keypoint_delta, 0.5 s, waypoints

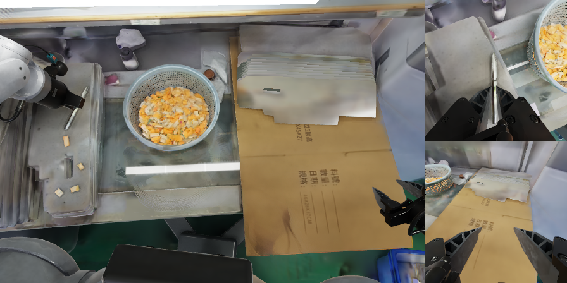R 400 654 117, -19 71 68, 96 -1 27, 59. L -364 691 335, 7 98 17, 95 -1 -31, 7. Camera 824, 0 94 33, 100 0 0

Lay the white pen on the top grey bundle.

R500500500496500499505500501 L497501501512502493483501503
